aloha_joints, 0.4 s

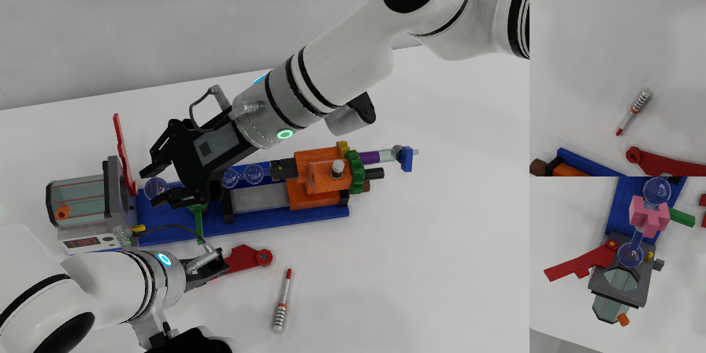R joints 91 88 2 50 2 42 69, 395 122 236, 0 73 -69, -93 -25 -26, 25. L joints -28 -101 -63 -111 140 -82 -250, 331 89 121, 31 -29 -91, -22 91 -36, 19. Camera 110 55 785, 45 -7 -89, -15 -99 0
[-0.484, -1.754, -1.096, -1.930, 2.445, -1.427, -4.358, 0.31, 1.595, 1.542, 0.028, 0.875, 0.034, 0.736, 1.202, 0.41]

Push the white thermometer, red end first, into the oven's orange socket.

[-0.712, -1.855, -0.996, -1.786, 2.455, -1.520, -4.261, 0.29, 1.595, 1.542, 0.028, 0.875, 0.034, 0.736, 1.202, 0.41]
